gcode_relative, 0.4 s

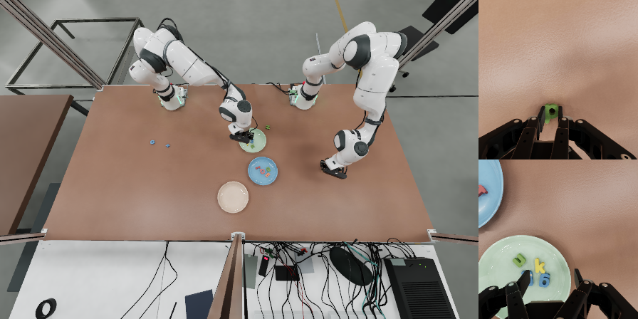R 359 39 72, 1 -2 -100, -26 -96 2, 74. L 557 600 15, 0 0 -100, -38 -93 -1, 24. Camera 854 30 1051, -33 -1 -94, 0 100 -1

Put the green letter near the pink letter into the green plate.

T1 G91 G1 X-0.9 Y-57.5 Z6.1 A0.0 B0.2 C2.5 S73.9
T2 G91 G1 X-0.1 Y-0.2 Z4.0 A0.0 B0.0 C0.0 S0.2
